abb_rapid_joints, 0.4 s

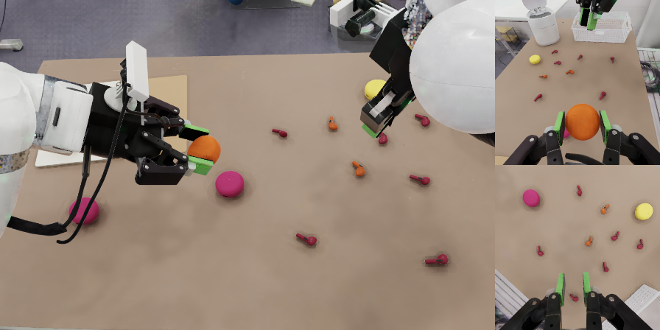R joints 26 -14 9 -130 9 133 -18, 447 -89 201, 19 23 -95, 75 -67 -1, 28. L joints -33 -25 16 -152 -71 137 113, 418 148 172, 18 -81 -56, -98 -22 0, 49. Camera -12 18 694, 61 10 -78, 7 -99 -8
T_ROB_R: MoveAbsJ [25.9,-13.9,8.6,-130.0,8.8,133.3,-18.3], vmax, fine, tool0;
T_ROB_R: g_MoveTo 28.0;
T_ROB_L: MoveAbsJ [-32.6,-24.7,15.7,-151.7,-71.1,137.1,113.4], vmax, fine, tool0;
T_ROB_L: g_MoveTo 49.2;

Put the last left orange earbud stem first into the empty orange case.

T_ROB_R: MoveAbsJ [22.2,1.3,11.9,-122.0,-5.0,142.0,13.2], vmax, fine, tool0;
T_ROB_R: g_MoveTo 28.5;
T_ROB_L: MoveAbsJ [-26.5,-16.8,13.3,-151.8,-60.8,148.1,103.9], vmax, fine, tool0;
T_ROB_L: g_MoveTo 9.0;
